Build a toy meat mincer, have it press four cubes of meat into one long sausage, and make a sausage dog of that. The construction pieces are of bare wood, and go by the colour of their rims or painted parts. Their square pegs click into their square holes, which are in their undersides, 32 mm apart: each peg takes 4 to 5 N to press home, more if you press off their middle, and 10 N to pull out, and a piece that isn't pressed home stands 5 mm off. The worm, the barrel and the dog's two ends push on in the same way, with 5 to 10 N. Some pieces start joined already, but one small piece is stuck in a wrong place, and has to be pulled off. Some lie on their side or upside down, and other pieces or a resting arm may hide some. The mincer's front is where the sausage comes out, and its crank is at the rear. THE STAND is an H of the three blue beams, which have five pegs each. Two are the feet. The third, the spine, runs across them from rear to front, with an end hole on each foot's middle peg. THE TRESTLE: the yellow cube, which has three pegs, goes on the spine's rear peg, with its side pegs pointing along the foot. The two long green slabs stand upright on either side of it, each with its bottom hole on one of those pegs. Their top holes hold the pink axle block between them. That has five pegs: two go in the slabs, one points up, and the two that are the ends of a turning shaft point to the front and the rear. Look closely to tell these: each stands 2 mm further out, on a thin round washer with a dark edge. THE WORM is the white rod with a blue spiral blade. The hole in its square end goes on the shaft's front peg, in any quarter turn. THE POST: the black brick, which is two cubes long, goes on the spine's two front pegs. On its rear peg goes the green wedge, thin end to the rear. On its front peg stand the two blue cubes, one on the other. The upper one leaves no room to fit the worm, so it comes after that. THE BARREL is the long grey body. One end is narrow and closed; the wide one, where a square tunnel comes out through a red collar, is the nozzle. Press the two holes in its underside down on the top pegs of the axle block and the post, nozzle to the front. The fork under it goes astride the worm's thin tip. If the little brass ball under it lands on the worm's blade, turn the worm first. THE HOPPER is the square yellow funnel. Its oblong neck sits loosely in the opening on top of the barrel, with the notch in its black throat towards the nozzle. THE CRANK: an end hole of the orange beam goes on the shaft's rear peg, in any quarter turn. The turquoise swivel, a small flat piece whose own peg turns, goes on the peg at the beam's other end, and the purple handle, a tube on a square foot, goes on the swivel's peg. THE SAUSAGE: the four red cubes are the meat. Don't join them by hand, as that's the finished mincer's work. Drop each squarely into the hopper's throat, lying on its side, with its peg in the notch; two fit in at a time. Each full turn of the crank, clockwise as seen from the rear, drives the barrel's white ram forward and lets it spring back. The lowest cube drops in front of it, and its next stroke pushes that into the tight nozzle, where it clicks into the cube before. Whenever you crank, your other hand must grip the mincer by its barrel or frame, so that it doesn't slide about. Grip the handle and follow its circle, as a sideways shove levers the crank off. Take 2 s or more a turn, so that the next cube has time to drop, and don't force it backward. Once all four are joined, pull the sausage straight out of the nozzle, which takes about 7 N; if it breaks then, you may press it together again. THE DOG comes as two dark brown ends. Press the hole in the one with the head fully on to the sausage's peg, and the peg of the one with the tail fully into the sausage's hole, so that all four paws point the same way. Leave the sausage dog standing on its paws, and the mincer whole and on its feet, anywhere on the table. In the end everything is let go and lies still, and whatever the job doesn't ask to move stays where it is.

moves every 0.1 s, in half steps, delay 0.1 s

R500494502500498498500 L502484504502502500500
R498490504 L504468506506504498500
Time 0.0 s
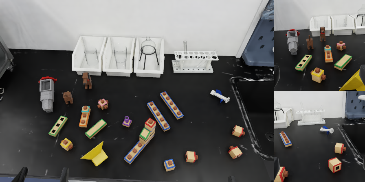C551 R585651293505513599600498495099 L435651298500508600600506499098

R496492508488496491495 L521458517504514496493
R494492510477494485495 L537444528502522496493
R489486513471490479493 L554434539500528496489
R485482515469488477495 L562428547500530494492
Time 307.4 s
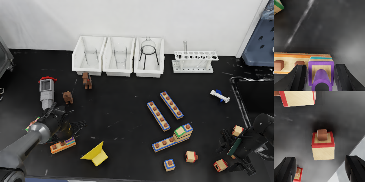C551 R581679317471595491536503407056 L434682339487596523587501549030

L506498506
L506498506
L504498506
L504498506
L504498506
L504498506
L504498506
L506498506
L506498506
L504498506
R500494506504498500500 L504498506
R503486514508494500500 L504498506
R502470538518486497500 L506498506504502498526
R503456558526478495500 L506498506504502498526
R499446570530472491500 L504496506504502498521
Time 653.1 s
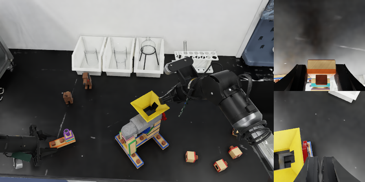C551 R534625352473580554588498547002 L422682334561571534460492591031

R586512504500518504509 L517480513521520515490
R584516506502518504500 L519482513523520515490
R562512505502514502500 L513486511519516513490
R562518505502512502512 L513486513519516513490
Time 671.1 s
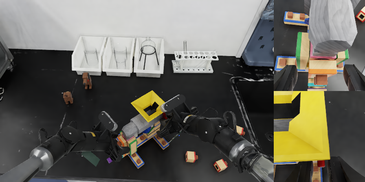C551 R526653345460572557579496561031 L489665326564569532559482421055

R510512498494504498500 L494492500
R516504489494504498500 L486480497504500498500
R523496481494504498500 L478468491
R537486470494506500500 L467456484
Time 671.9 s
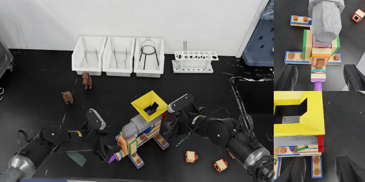C551 R534645338462573557581497559033 L481652321565567536558487419055

R583522472482524495500 L504464454512508497500
R587526470480526495500 L514466447514510497500
R595530467480530495500 L519460443518510495500
R575530476482524495500 L518474459512508495500
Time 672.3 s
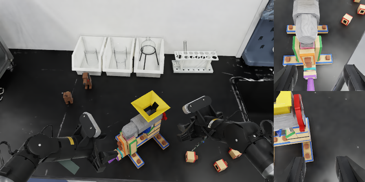C551 R546643333469577556587499550033 L482643312568562538552495415055

R573534475482526495500 L524482463510510498500
R581536468480528495500 L532486462510512500500
R592538462478534495500 L538482456512516499500
R569536471482526497500 L527490475506510500500
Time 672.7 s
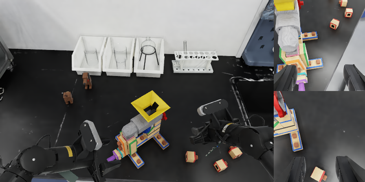C551 R557643329477580556592499538033 L486638303572559536543502410055

R566538467482526495500 L536512492502508504505
R574540460480530495500 L548528500498510510505
R582542454478534493500 L556534505497510512500
R578542456478532495500 L563548519495508516500
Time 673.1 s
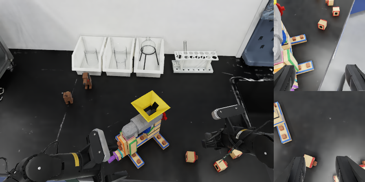C551 R567644323486583555596499526033 L493640298573562529533505406060

R568542459480530495500 L565556527495506518500
R564542459480528495500 L570564531495506520500
R551540468482522495500 L553550529497502514500
R541540476482518497500 L556550533499502512500
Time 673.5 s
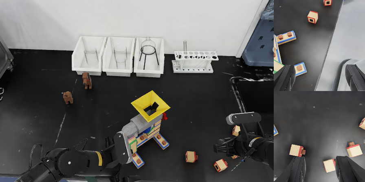C551 R575644318493585553599499514033 L502649299567571520526503403060

R531540481484516497500 L562550537499502512500
R529540483484514497500 L570556539501502514500
R525538485484512497500 L556546535502500510500
R522538489486510497500 L552538534504500508500
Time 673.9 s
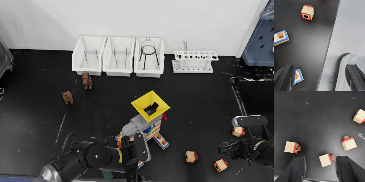C551 R577645316496585552599499510033 L511657302562577515522501402060

R520538491486508497500 L548530534504500506500
R518538491486508497500 L546526532506500504500
R518536493486508497500 L539522530506500502500
R516536493486508499500 L535518526508498502500
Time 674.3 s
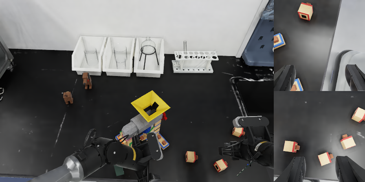C551 R578645316496586552599499510033 L517662305559580512520500402060

R516536493486508499500 L529512525508498500500
R516536493486508497500 L523508523508498500500
R516536493486506497500 L521506523508498498500
R514536493486506499500 L521504521510498498500
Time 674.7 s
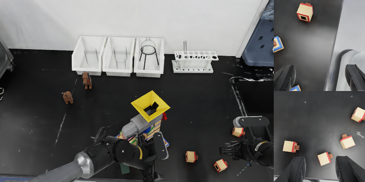C551 R578645316496586551600499509033 L520665306557581511519500402060

R514536493486506499500 L523504521510498498500
R514536493486506497500 L523502521510500498500
R514536493486506497500 L519500519508498498500
R514536493486506499500 L515498517510498498500
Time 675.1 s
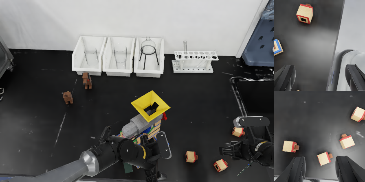C551 R578645316496586551600499509033 L522667307557581511519500402060

R514536493486506499500 L511496516510498498500
R514536493486506499500 L509494516510498498500
R512536493486506499500 L509494516508498498500
R512536493486506499500 L509494516508498498500
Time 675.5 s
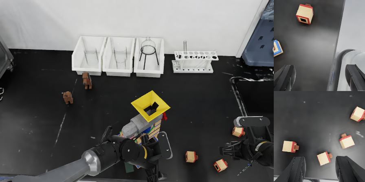C551 R578645316497586551600499509033 L523667307557581511518501402060

R512536493486506499500 L509494514508498498500
R512536493486506497500 L507496514508498498500
R512536493486506499500 L507496512508498498500
R510532496488504499500 L507496512508498498500
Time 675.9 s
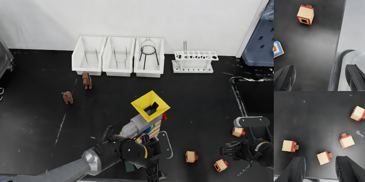C551 R578645315497586551600499509033 L523667307557581512518501402060

R510530496490504498500 L507496512508498498500
R510530496490504498500 L507496512508498498500
R510530498490504498500 L507496512508498498500
R510526498490504498500 L507496512506498498500
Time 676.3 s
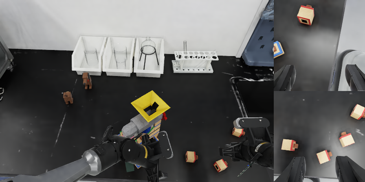C551 R579646315497586550600499508033 L523666308557581513518502402060

R510526500490504498500 L504498510
R510526500490504498500 L502498506
R510526498490504498500 L502496504
R508526498490504498500 L502496504
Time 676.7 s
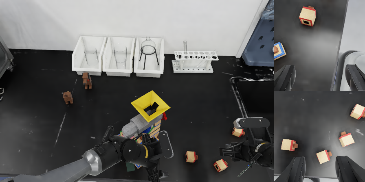C551 R579646315497586550600499508033 L523667308557581514519503402060

R508526500490504498500 L502496504
R508526500490504498500 L502496504
R508526498490504498500 L502496504
R508526498490504498500 L502496504
R508526500490504498500 L500496502
R508526500490504498500 L500498502
R508526500490504498500
R508526498490504498500
R510524500492506498500 L510498506
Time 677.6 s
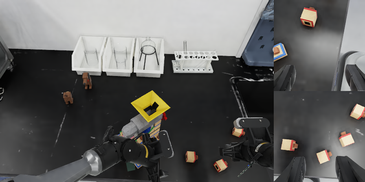C551 R579646315497587550600499508033 L524666309557581514519504402060

R510518500496506498500 L518496509502502498500
R510518498496506498500 L543504518504502498500
R508516500496504498500 L561512527504504498500
R506514500 L555512523
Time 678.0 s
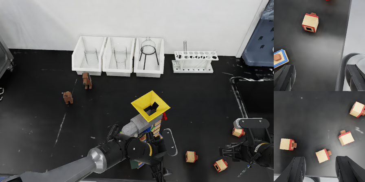C551 R579647315498587549600499507033 L530667312558580515518505402060

R506512500 L557514525504504498500
R506512502 L557512525506504498500
R506512502 L557510525508504498500
R506512500 L549506522506502496500
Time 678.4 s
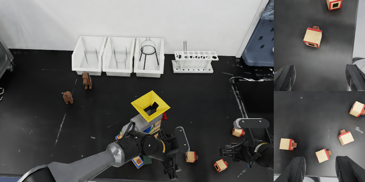C551 R579647315498587549600499507033 L539671316559580514515507401060

R506512500 L539502518506502496500
R506512500 L531500515506502496500
R506512502 L527496513504500496500
R506512502 L522494509
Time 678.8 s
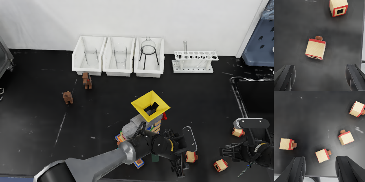C551 R579647315498587549600499507033 L545675318559579515514508401060

R506510502 L518490509504500496500
R506512502 L516488507506500496500
R504512500 L512486507506500496500
R504510500 L512488505506500496500
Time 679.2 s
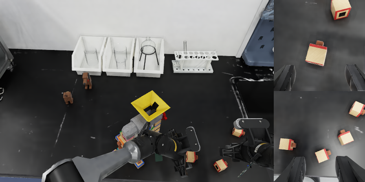C551 R579647315498587549600499506033 L548676319559579515514508401060

R504510502 L512488505
R504510502 L510486506
R504510502 L506482504
R504510502 L504478504
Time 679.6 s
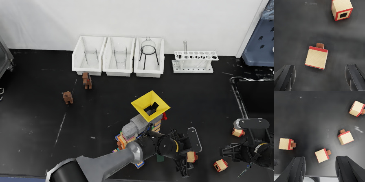C551 R579648315498587549600499506033 L549678320559579515514508401060

R504510502 L502476504
R504508500 L502478502
R502506500 L502478502
R502504500 L502478502
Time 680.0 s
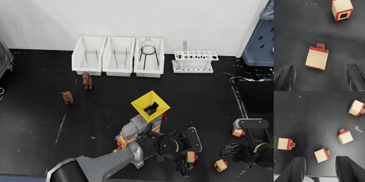C551 R580648315499588548600498506033 L549678320559579515514509401060

L502478502
L502478502
L502478502
L502478502
L502478502
L502480502
L502480502
L502484502
L500488502
L500490500
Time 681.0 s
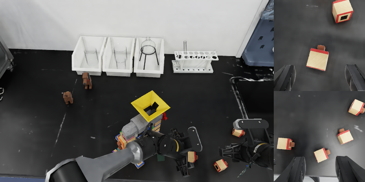C551 R580649315499588548600498506033 L549677320560578516515509401060

L500490500
L500490500
L500492500
L500492500
L500494500
L500496500
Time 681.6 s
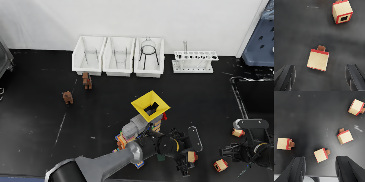C551 R580649315499588548600498506033 L549676320560578517515510402060

L500496500
hold
hold
hold
hold
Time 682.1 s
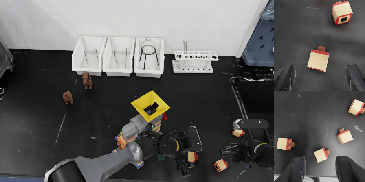C551 R580649315499588548600498506033 L549675320561578517515510402060

hold
L500506502498502502500
L500514502
L506524506496502502500
L508536508494504504500
L512542507494502504500
L512542505494502504500
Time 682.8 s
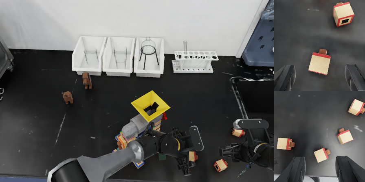C551 R580649315499588548600498506033 L551677321561578516513510401060

L510538504494502504500
L508528502494502502500
L508526500
L510524498
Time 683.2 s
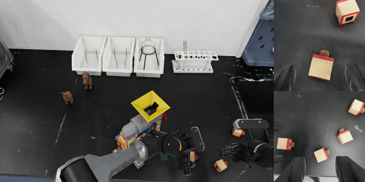C551 R580649315499588548600498506033 L553681322560578515513509401060

L510526500
L508524500
L508520498
L506518498
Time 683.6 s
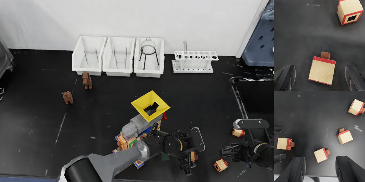C551 R580649315499588548600498506033 L554683323560579515513508401060

L506514498
L504512498
L502512498
L502510496
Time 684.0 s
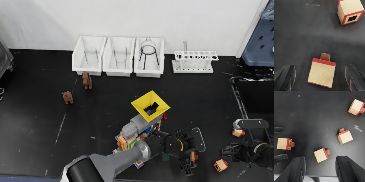C551 R580649315499588548600498506033 L554684323560579514513508401060

L502510496
L502510496
L500510498
L500510498
L500510498
L500508498
L500508498
L500508498
L500508498
L500508498
L500506500
L500504500
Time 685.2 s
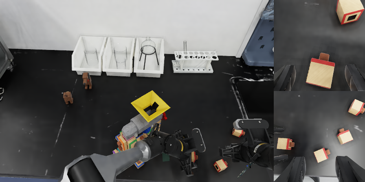C551 R580649315499588548600498506033 L554685322560579514513508401060

hold
hold
hold
L500500500500500500460
L500500500500500502460
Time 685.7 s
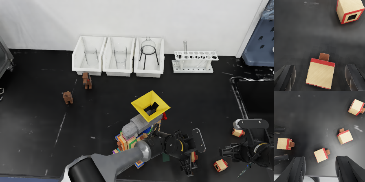C551 R580649315499588548600498506033 L554685322560579514513508401046

L500500500500500500460
L498502498500500500468
L498502498500500502468
L498502498500500502468
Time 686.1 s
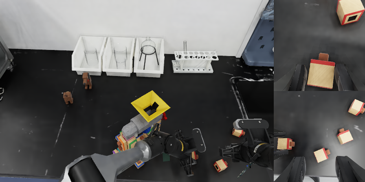C551 R580649315499588548600498506033 L555685323560579514513508401033

hold
hold
L498502498
hold
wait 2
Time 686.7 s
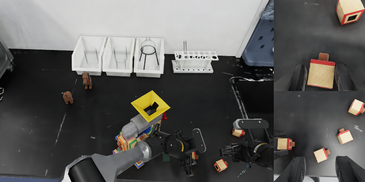C551 R580649315499588548600498506033 L555685322560579514513508401033

hold
hold
R508498500500502500500 L498496498
R514496501502506500500 L498492498
R536494500502514502505 L495474486
